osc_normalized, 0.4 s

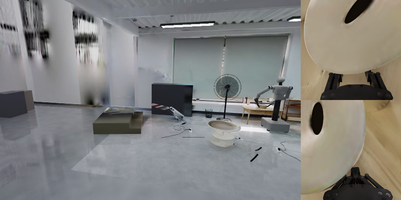R 441 34 37, 36 57 -74, 85 -52 2, 0. L 430 250 41, 42 -47 -78, -91 -25 -34, 45. Camera -4762 2376 1261, 95 21 -22, 22 -98 0

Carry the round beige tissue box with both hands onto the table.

[0.006, -0.038, -0.056, 0.006, 0.004, 0.000, 1.00, -0.003, 0.038, -0.047, 0.009, -0.004, 0.004, -0.21]
